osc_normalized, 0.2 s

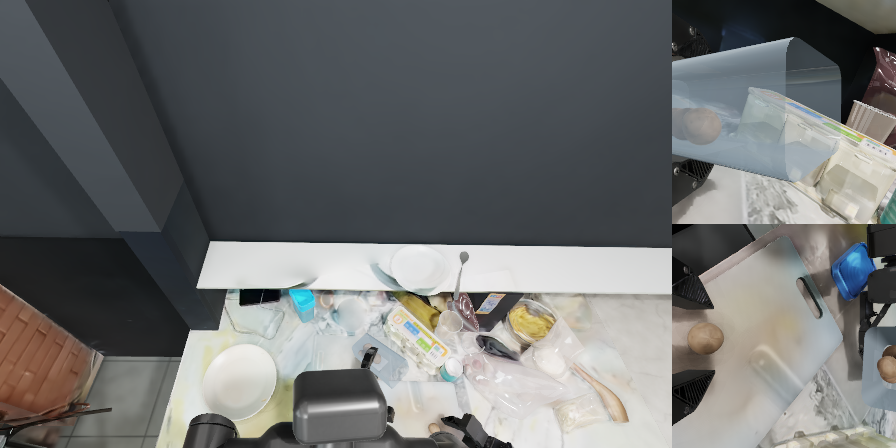R 144 -359 51, 40 47 -79, 77 -64 1, 56. L 373 -167 80, 89 -44 -14, -29 -29 -91, 66. Camera -53 10 1303, 65 -2 -76, 0 -100 3

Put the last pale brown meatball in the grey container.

[0.033, 0.039, -0.104, 0.000, 0.000, 0.000, -0.09, 0.000, 0.000, 0.000, 0.000, 0.000, 0.000, 0.52]
